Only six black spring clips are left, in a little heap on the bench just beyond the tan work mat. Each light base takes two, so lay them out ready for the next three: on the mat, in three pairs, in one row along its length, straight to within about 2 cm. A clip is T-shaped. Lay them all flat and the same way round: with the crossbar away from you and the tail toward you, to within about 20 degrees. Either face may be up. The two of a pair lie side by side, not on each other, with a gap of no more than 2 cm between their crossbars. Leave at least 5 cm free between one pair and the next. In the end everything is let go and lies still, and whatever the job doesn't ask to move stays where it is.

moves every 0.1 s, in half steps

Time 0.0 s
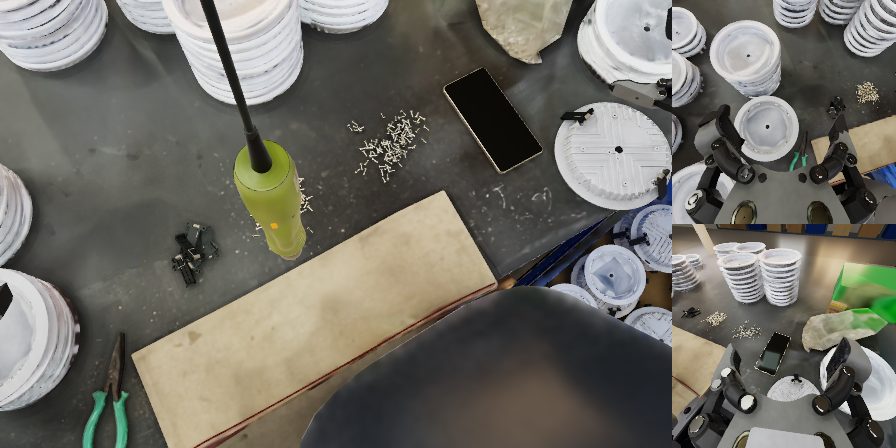C574 R586639343424523560562500578121e628684256 L400641274484556581597496522121e414653164

L509508505493510512483
L519516512486520522483
L525520517484522526473e482430479
L528520519483524527481e480418478
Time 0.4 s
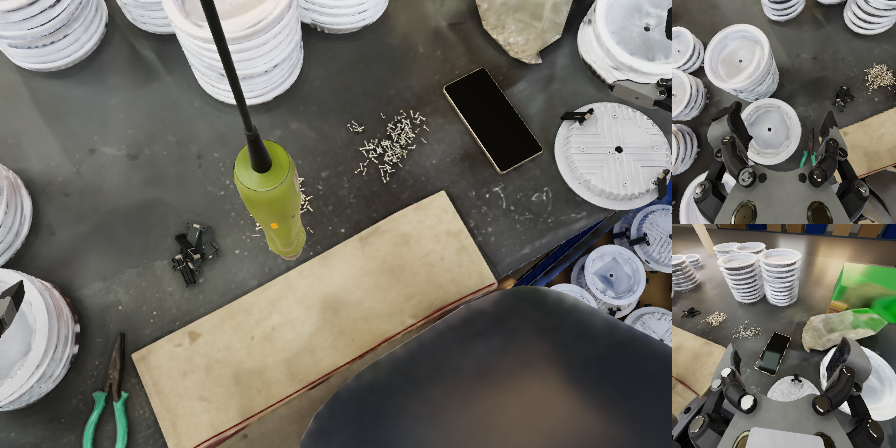C574 R586639343424523560562500578121e628684256 L404644277486561578599512508094e411647163

L530528516481524528472
L533528519484524526481
L534526522485526524473e490482528
L535526523483528523481e489486535
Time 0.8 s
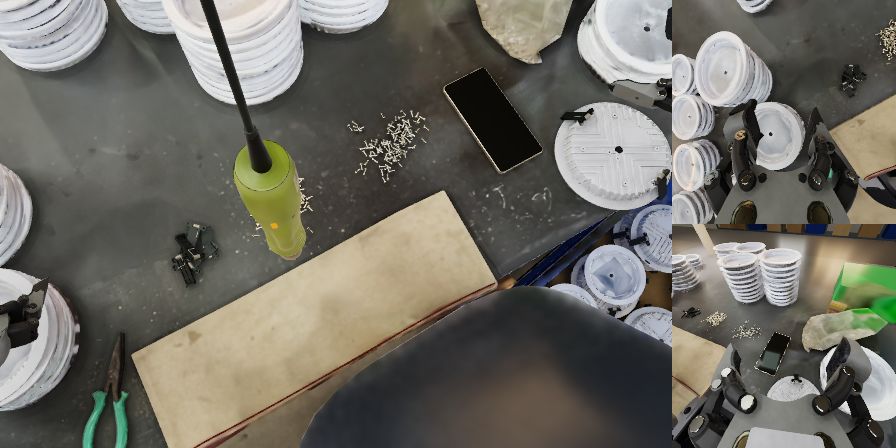C574 R586639343424523560562500578121e628684256 L411650281488568573594530487061e409640167

L531524523484526526472
L534524525485526524481
L537524524486528522473e494496542
L535524523487528520481e493486535
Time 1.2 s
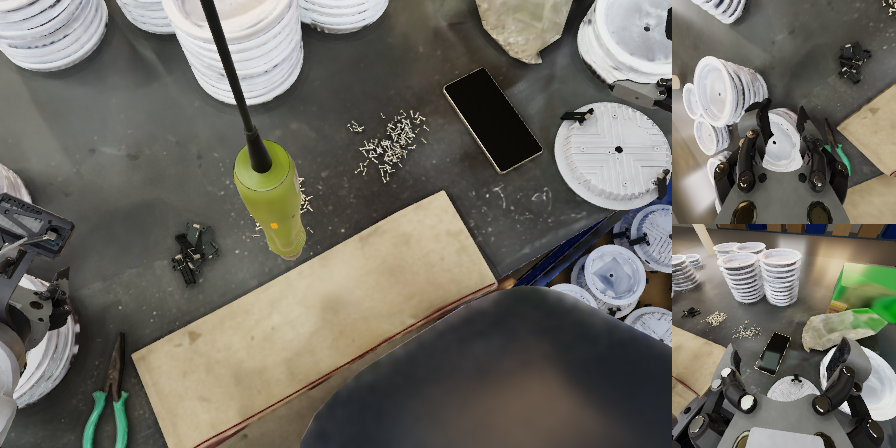C574 R586639343424523560562500578121e628684256 L418656285490574567583543465028e407641176

L532526521484528521489
L532528521484530521500
L533526524485530519500e497488539
L530524520486530518500e497480537
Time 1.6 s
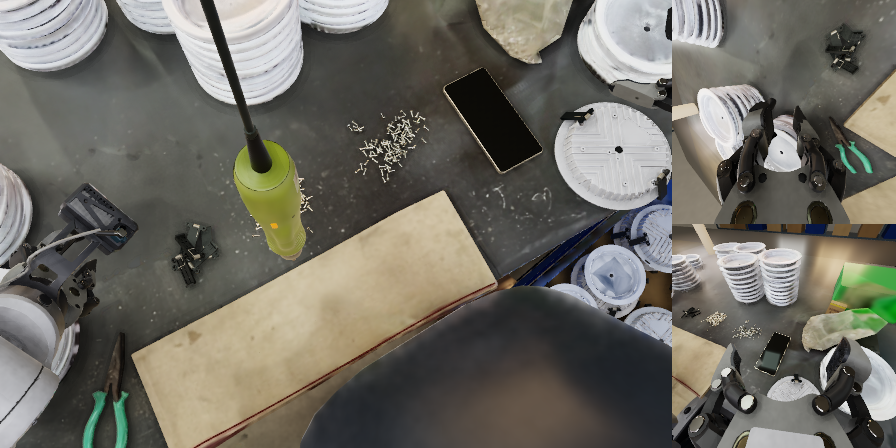C574 R586639343424523560562500578121e628684256 L424662289492580560566549443022e407640184

L526522518485530519500
L526522518486530518500
L526522518486532518500e500480534
L525522517486530518500e499470531
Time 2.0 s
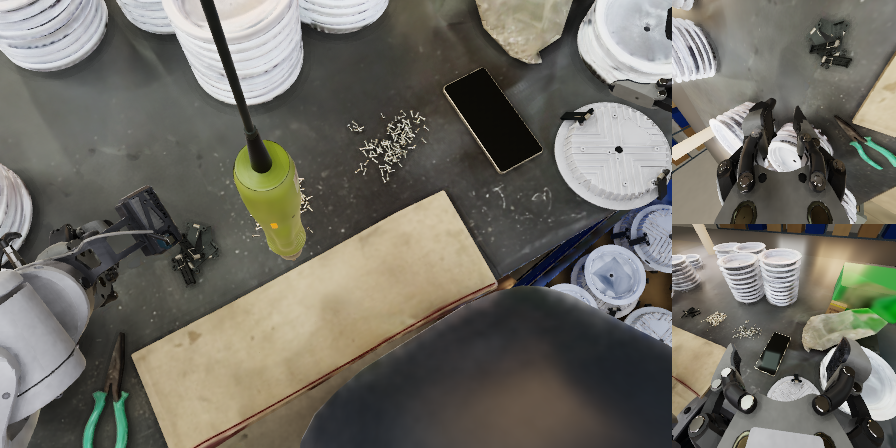C574 R586639343424523560562500578121e628684256 L429666293494584554547550427022e407638190

L521518516486530518500
L521518516487532516500
L519518515485532515500
L520518513485532515500e502470530
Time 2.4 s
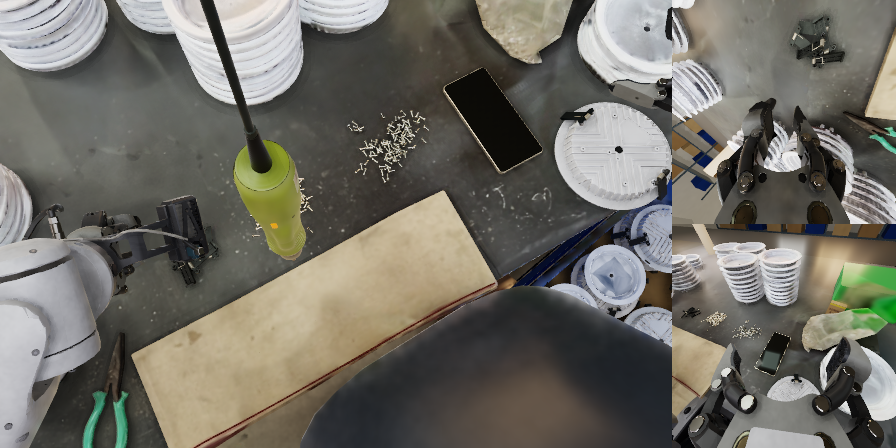C574 R586639343424523560562500578121e628684256 L434671296496589545518545413022e408633198

L520516513486534513500e500444522
L514514512487534516500
L510514512487532516500
L503512508486534518500
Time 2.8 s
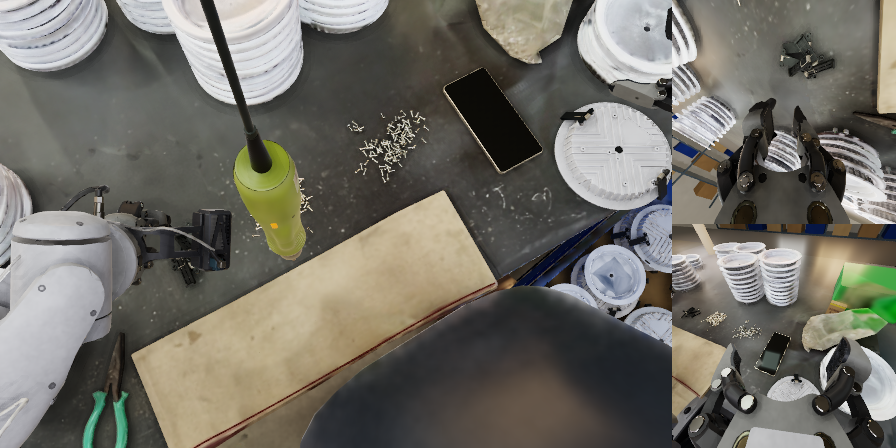C574 R586639343424523560562500578121e628684256 L440675298500593537492537408022e410613202

L496510507485534519500e550354526
L495508506486534518500
L496508507487532516500
L502510505486534513500
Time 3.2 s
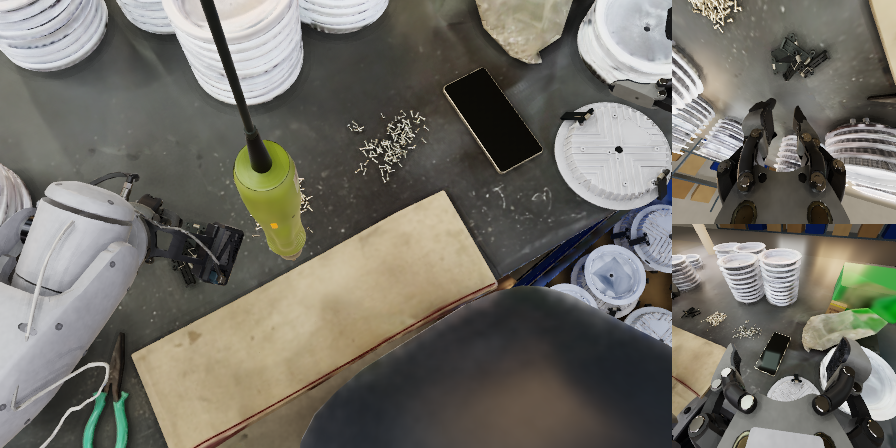C574 R586639343424523560562500578121e628684256 L441677300499596530468528409022e418594208

L505510507487536511500
L505510507488534510500
L508512506488534510500e535474532
L509514505487534507500e546464533
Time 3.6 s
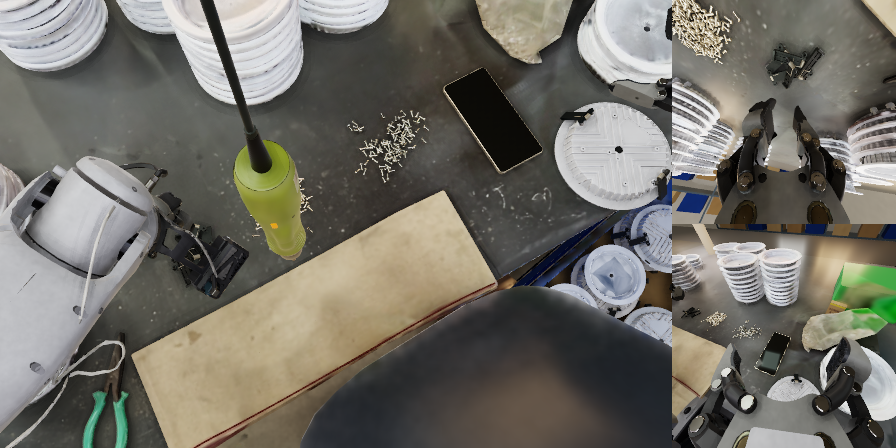C574 R586639343424523560562500578121e628684256 L444680301500598520441516421022e425588215

L504510505488536510500
L502508505488536510500
L506508505488536505500
L505508507488534505500e542482531
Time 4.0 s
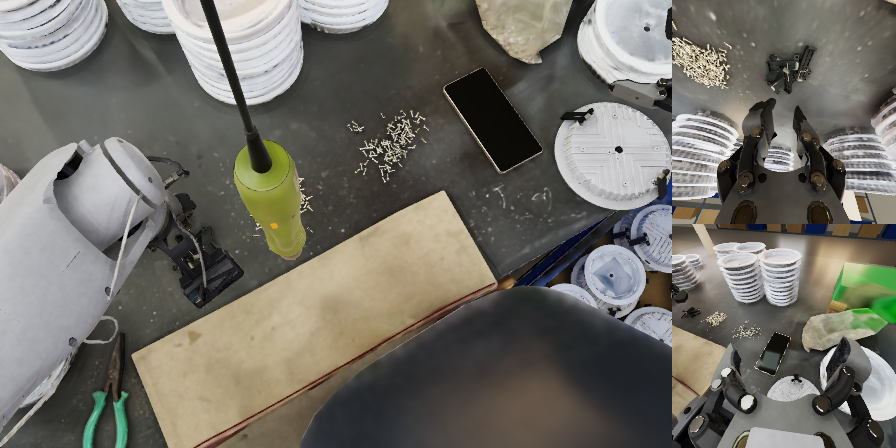C574 R586639343424523560562500578121e628684256 L446682302501599511421508439022e433585221

L503508506488534505500e541488530
L500508504488536505500
L502508505489536503500
L505510503489536503500
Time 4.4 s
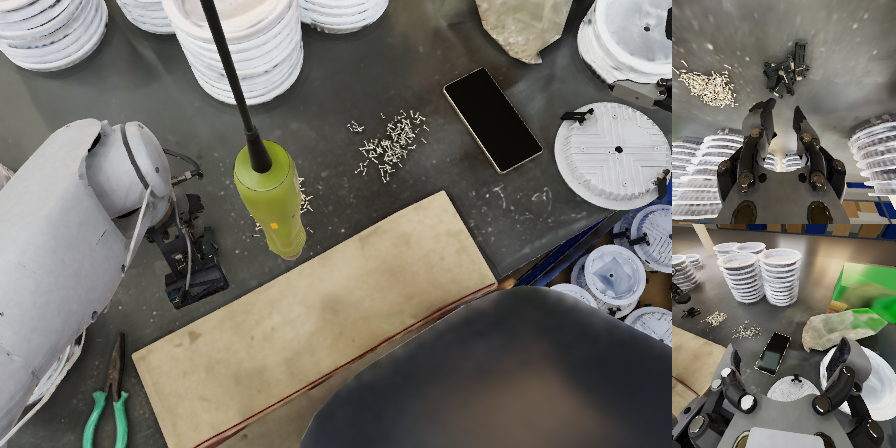C574 R586639343424523560562500578121e628684256 L448684302500600503407501462022e439584226

L505510503488536501500
L503510504489536499500
L503510504491536500500
L505510503493536501500
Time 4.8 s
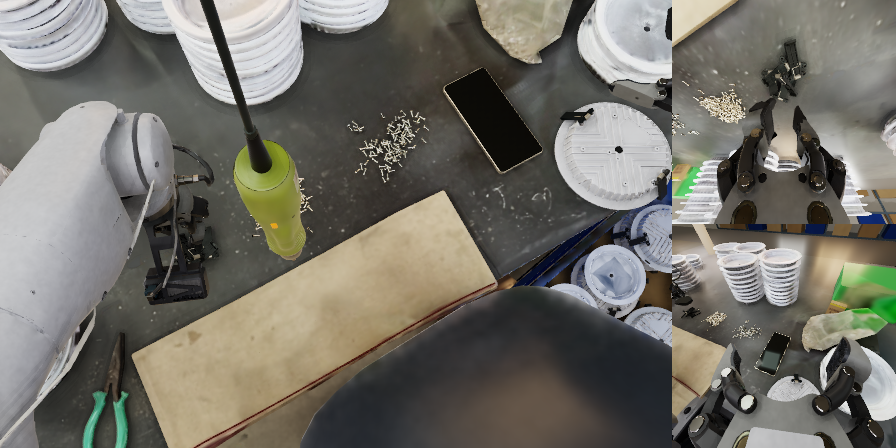C574 R586639343424523560562500578121e628684256 L449685303500600497401500486022e441586230

L505508503497538501500
L505508503500538500500
L505508503500538500500
L505508503500538500500
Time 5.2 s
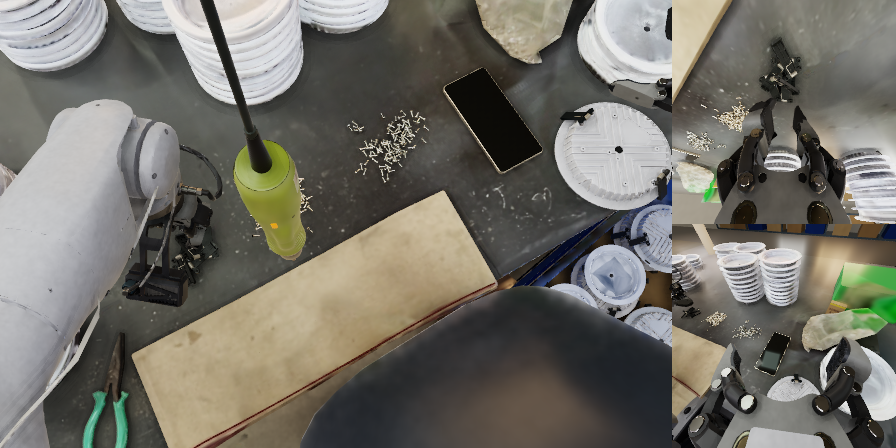C574 R586639343424523560562500578121e628684256 L450687303499600496402500518022e442587231

L504504502500522500500
hold
hold
hold
L502502501500454500500
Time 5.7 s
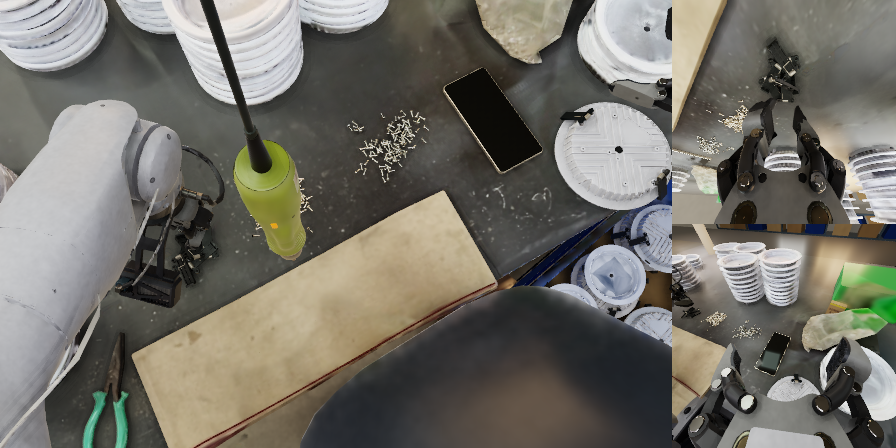C574 R586639343424523560562500578121e628684256 L450687303499600496401499516022e442587232

L502502501498408499500
L503502499498396499500
L500502500500396500500
L499508493493436512500
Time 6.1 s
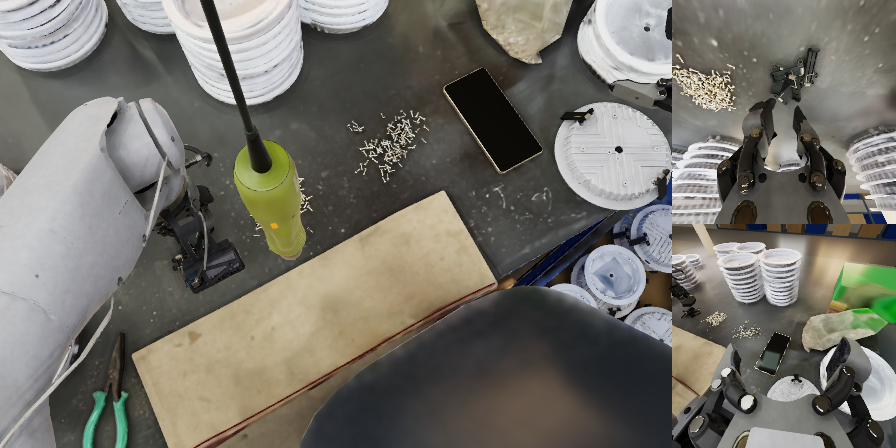C574 R586639343424523560562500578121e628684256 L449687304500600495415497447022e443588233

L495514488483476523500
L498518487479488527500
L492520489481488528500
L491522491483488525500
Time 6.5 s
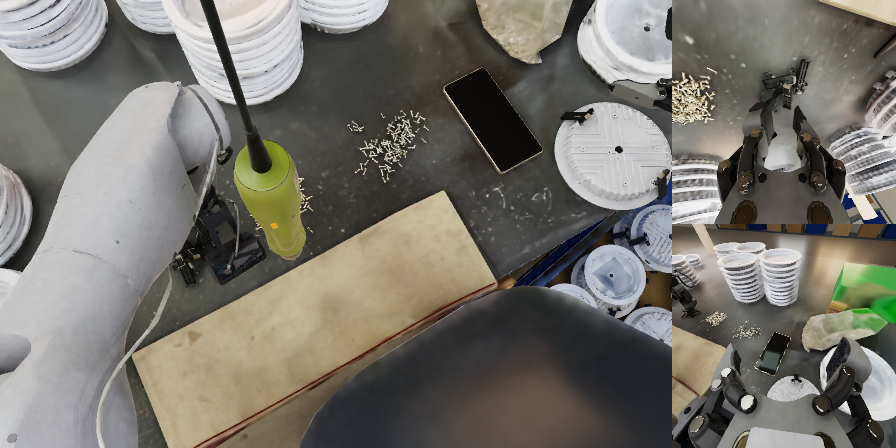C574 R586639343424523560562500578121e628684256 L448691301483597481424475440022e453591240

L491524491482490522500e565528539
L492524494489494512500e546520524
L491522495497498505500
L488514496
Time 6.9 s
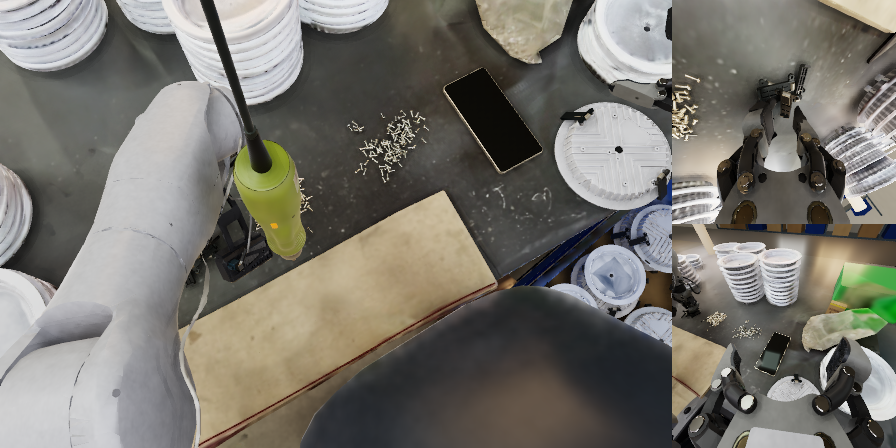C574 R586639343424523560562500578121e628684256 L446695300476594474429465439022e460595245

L496512495
L497506496500500500478
L499504497500500500478
L499502497500500500488
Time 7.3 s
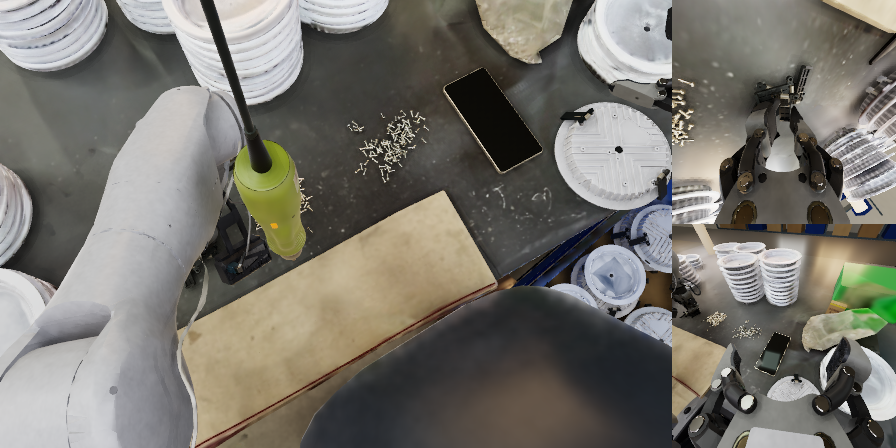C574 R586639343424523560562500578121e628684256 L446696299476594474429465439013e460595245

L501500498500498500488
L499500497500498500488
L501486498504500493490
L500474500508500489490
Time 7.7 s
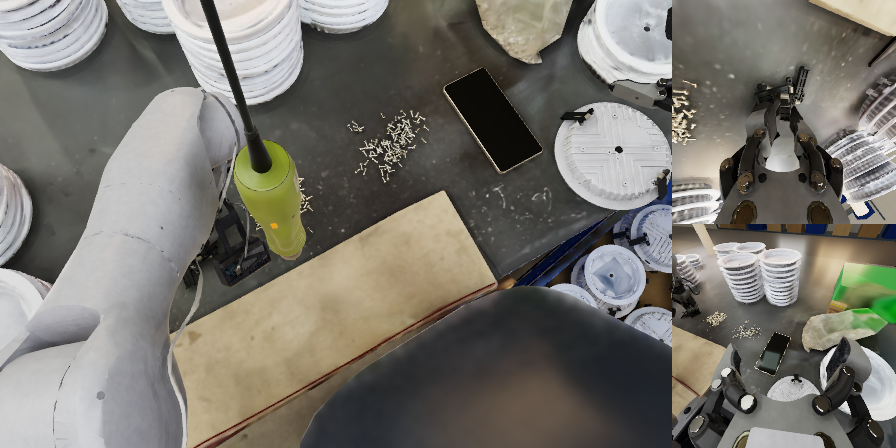C574 R586639343424523560562500578121e628684256 L446695299479595476428468439013e458593243

L498460504519498481490e473450461
L503458504524500472490e460442447
L496450500524498472490
L498450499524498472490
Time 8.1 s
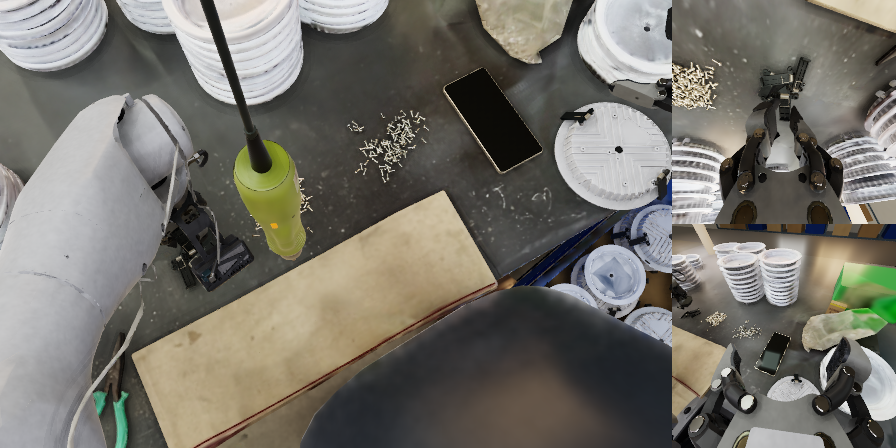C574 R586639343424523560562500578121e628684256 L447688300495599489424490435013e450585235

L500468500516500483490
L500488500505500496490
L503498499
hold
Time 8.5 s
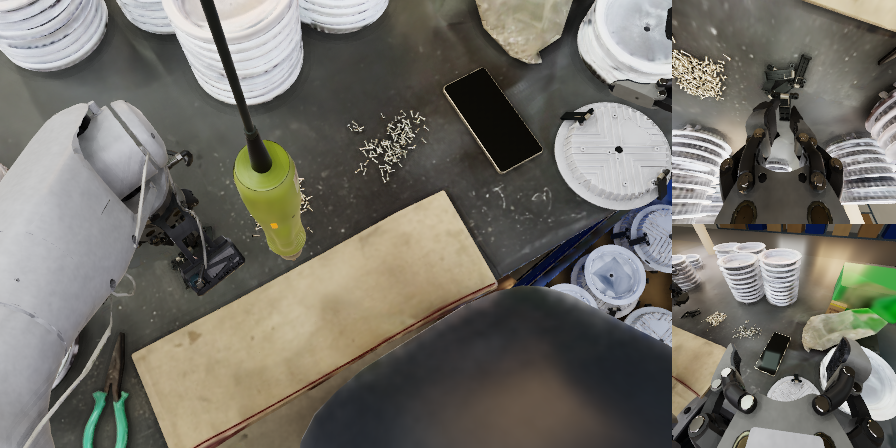C574 R586639343424523560562500578121e628684256 L447684300502600496424499435013e446581229

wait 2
L512502473
L526502446
L527502440
L526500441
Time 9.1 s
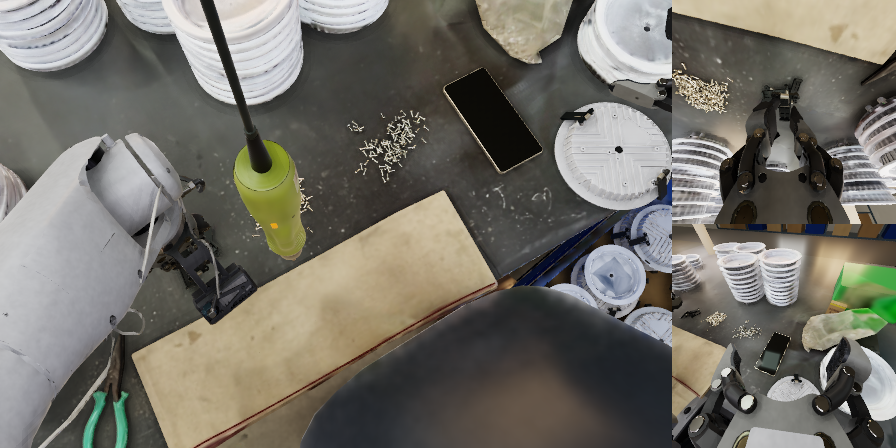C574 R586639343424523560562500578121e628684256 L451684291502600496424499435013e444577224

L527502435
L531502433
L521502457e509476475
L521502457e515476476
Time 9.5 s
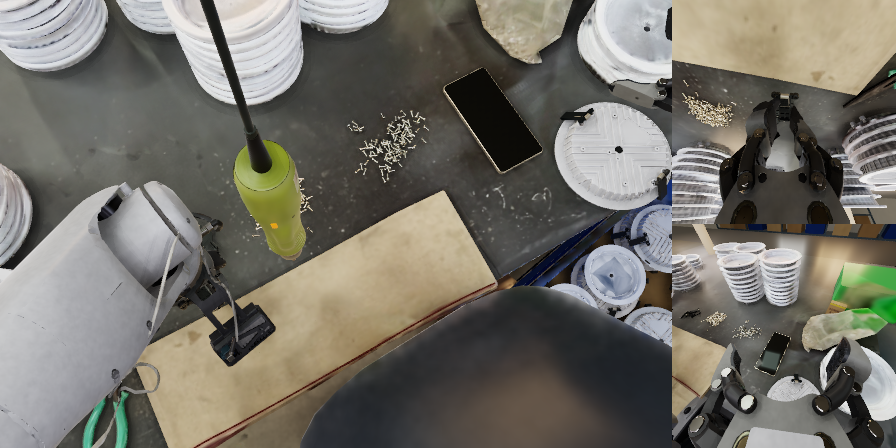C574 R586639343424523560562500578121e628684256 L457685280503600496424500435013e443573217

L523502444
L531504433
L518500457
L523500460
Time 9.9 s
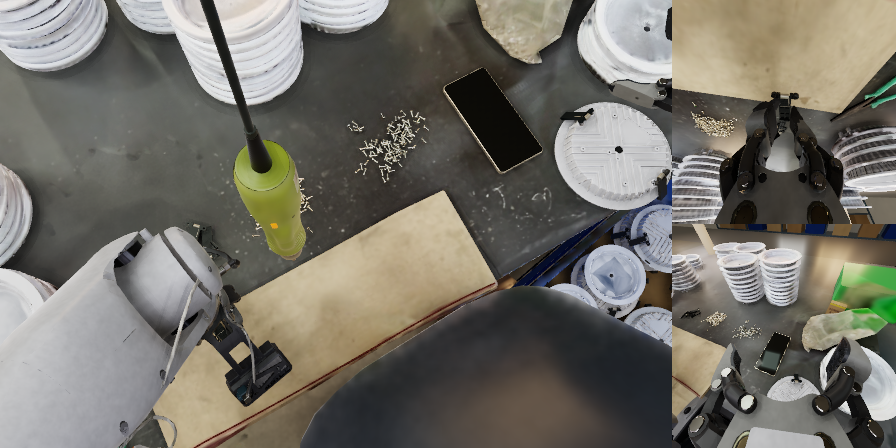C574 R586639343424523560562500578121e628684256 L462686269502600496424499435013e444569211

L533502450e520476474
L542504436e526472473
L520502461
L519502472500486500490
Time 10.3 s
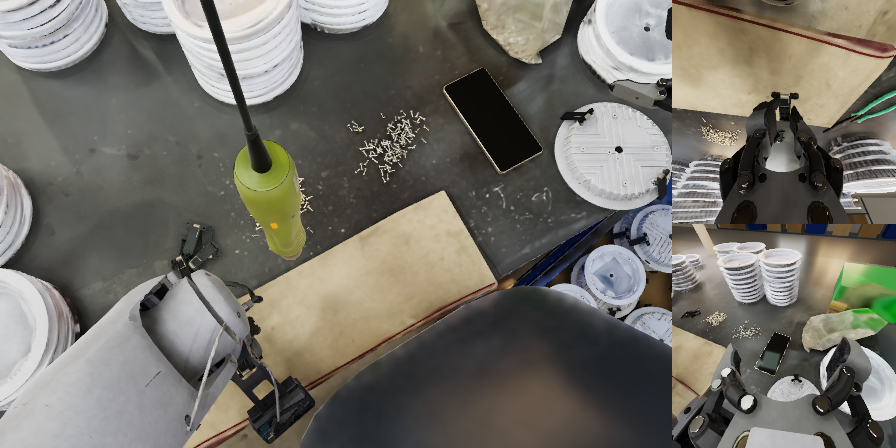C574 R586639343424523560562500578121e628684256 L468686260503600496426499433013e448565207

L526502473502470501490
L527504469499466502490e539480494
L526502475499464502490e549478496
L524502481501464503490
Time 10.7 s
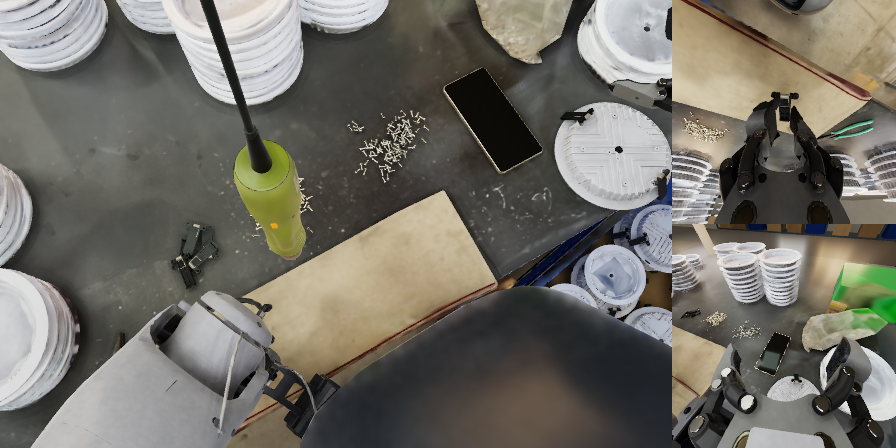C574 R586639343424523560562500578121e628684256 L474687255504600497446500416013e454562206

L524502481499464502490
L526502484500462500490
L529504488502464501490
L530504491499464502490
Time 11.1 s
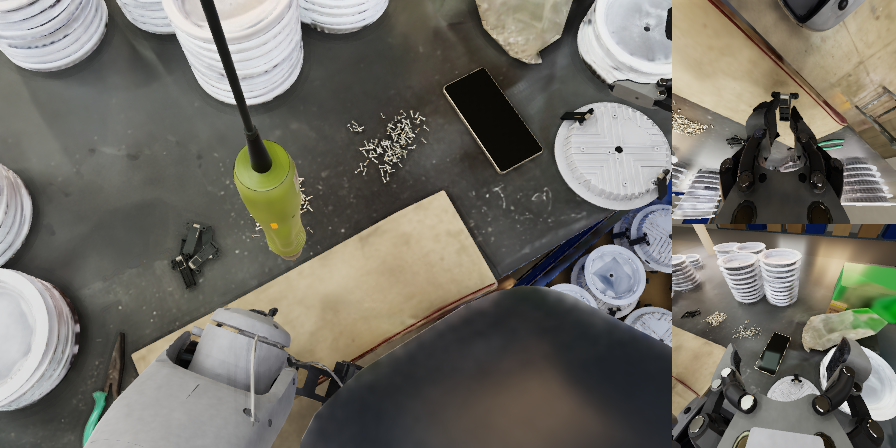C574 R586639343424523560562500578121e628684256 L480688252505600498472500404013e464559206

L531502493499464502490
L529502501501464503490
L529502501501464503490
L530502507499464502490e535502507
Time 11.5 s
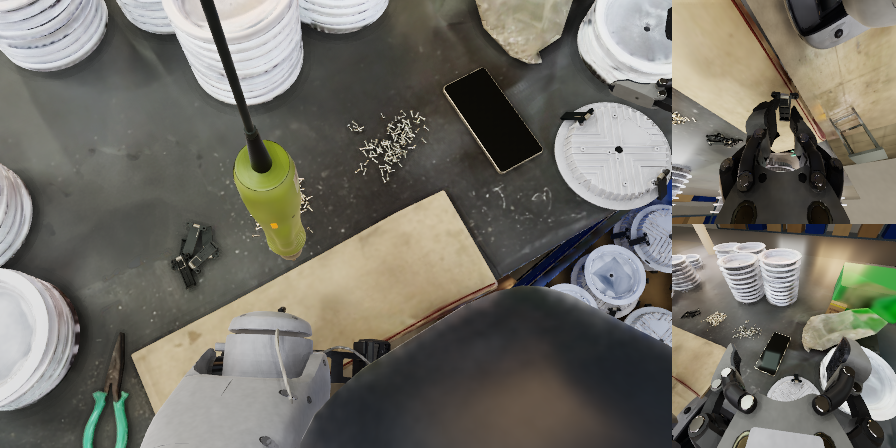C574 R586639343424523560562500578121e628684256 L486688252505600499500499400013e476558207

L528502510499464502490e527504509
L531502514500462500490
L529502513499462502490
L528500519501464503490e513506514
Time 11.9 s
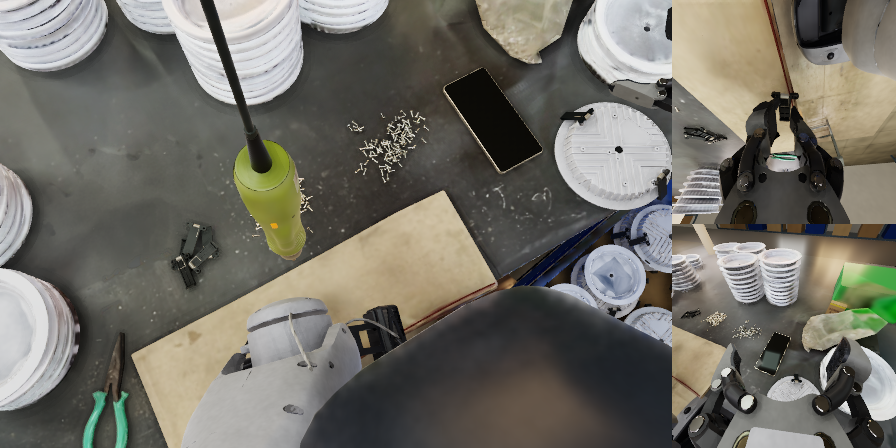C574 R586639343424523560562500578121e628684256 L492688255504600501529499404013e482559209

L527502521502464501490e495508518
L532502517499464497490
L528502519500464500490
L527502521500464500490e490510524
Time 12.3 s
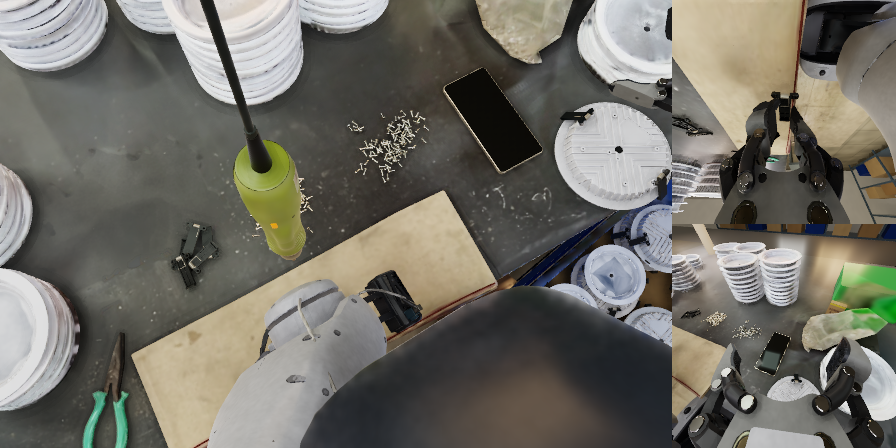C574 R586639343424523560562500578121e628684256 L497689258504600502551500414013e484560212

L527502521500462500490e473512529
L532504517499462497490
L531502518498464499490
L528502519498464499490e483516527
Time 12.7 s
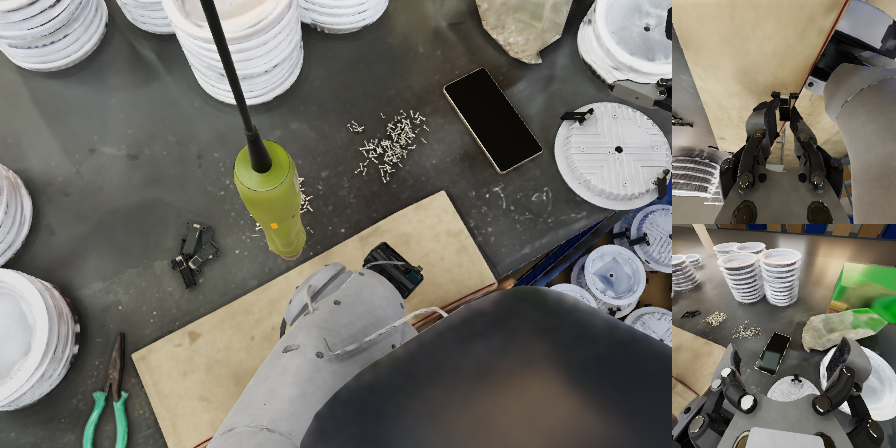C574 R586639343424523560562500578121e628684256 L503689263502600504576501435013e482563217

L529502522500464500490e473516531
L534504518497462496490
L534502518499462497490
L528502519500464500490
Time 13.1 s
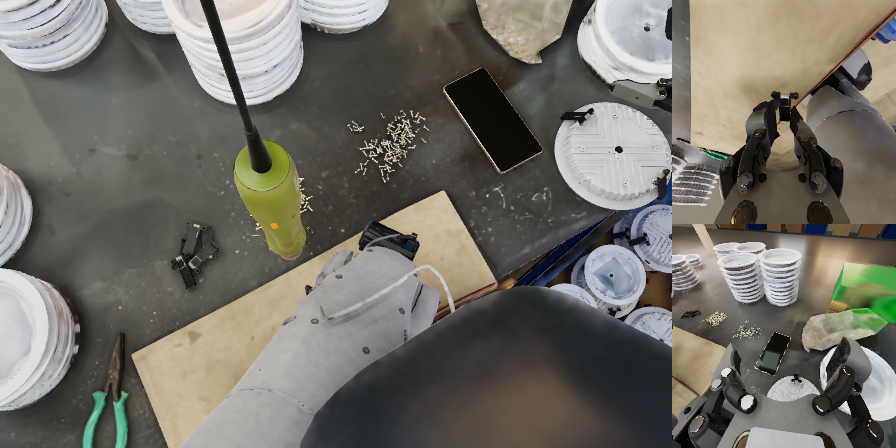C574 R586639343424523560562500578121e628684256 L509689267502600505591500459013e480566222

L528504519498464499490e477522531
L528504519498464499490e467526537
L535504516498464495490
L532506517499462497490
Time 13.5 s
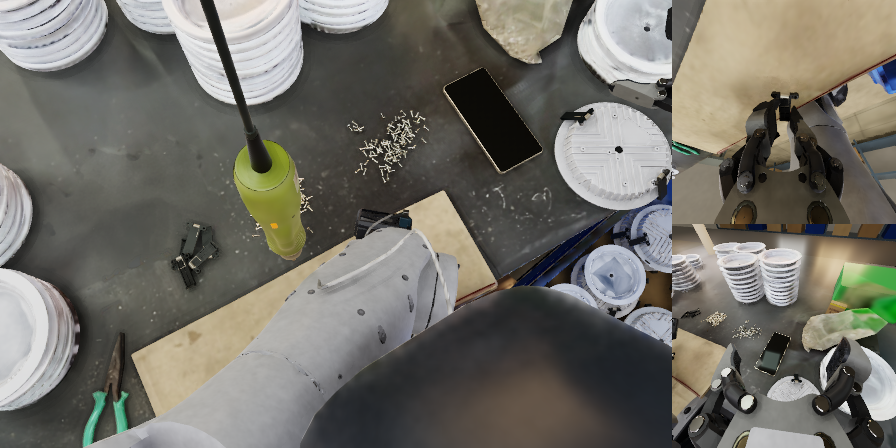C574 R586639343424523560562500578121e628684256 L514690271501600505599500486013e477570228

L526508516500462500490
L522506514501464498490e473528529
L519506512501464498490e465530532
L523508508498462495490
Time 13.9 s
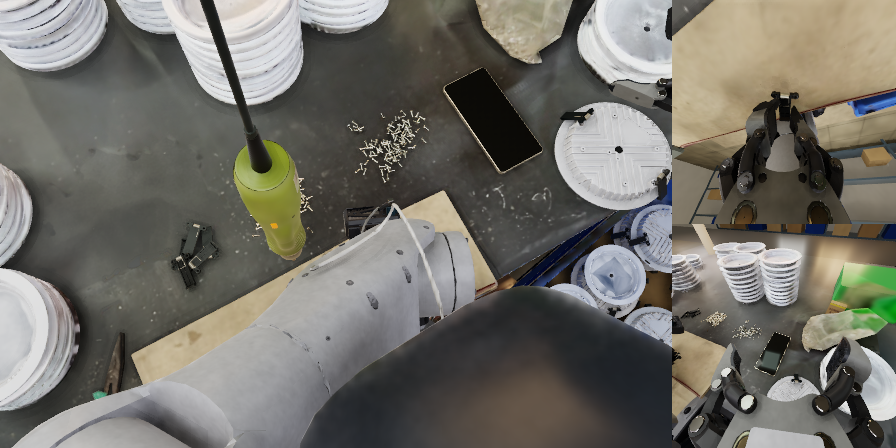C574 R586639343424523560562500578121e628684256 L518691274499600505599500515013e475574232

L519508508499462497490
L512510507498464499490
L509510505498464499490
L504514502500470500490
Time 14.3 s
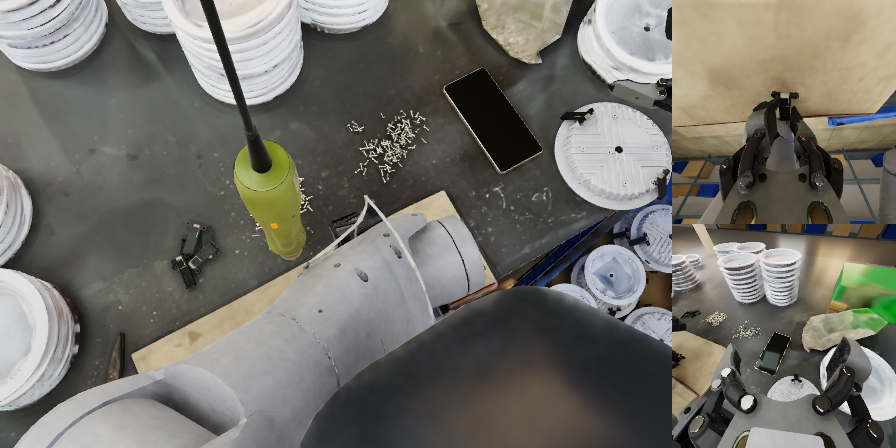C574 R586639343424523560562500578121e628684256 L520693275499600505592499539013e476576234

L500516500500476500490
L499516497499486502490
L498516499
L500512500498500499514
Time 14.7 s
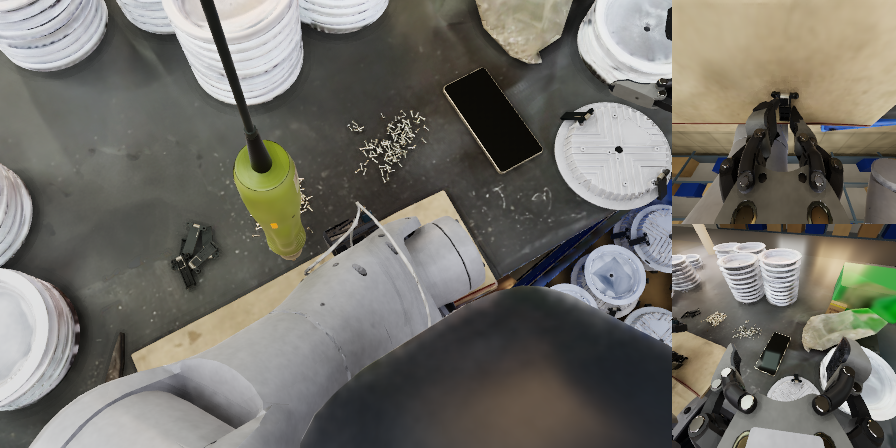C574 R586639343424523560562500578121e628684256 L520696275498600504588500548014e478577235

L500508500499500497509
L500482500501500498506
L500458500
L501468503
